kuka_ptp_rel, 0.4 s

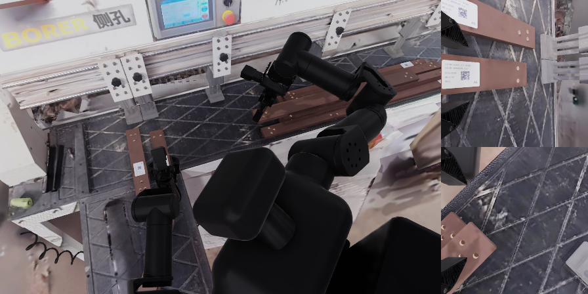R joints -138 -113 126 -115 -66 89 12, 289 -542 120, 21 3 -98, 11 -99 0, 95. L joints -32 3 -54 -86 36 45 21, 509 -180 37, 63 -51 -58, -63 -78 0, 73. Camera -1 179 1032, 30 -46 -84, -83 -55 0

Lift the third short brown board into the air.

R: PTP_REL {A1 7.73, A2 13.78, A3 5.08, A4 3.19, A5 -53.98, A6 -20.09, A7 -49.14}
R: GRIP(95.6)
L: PTP_REL {A1 1.02, A2 14.11, A3 2.59, A4 -22.61, A5 13.36, A6 8.79, A7 5.12}
L: GRIP(78.8)
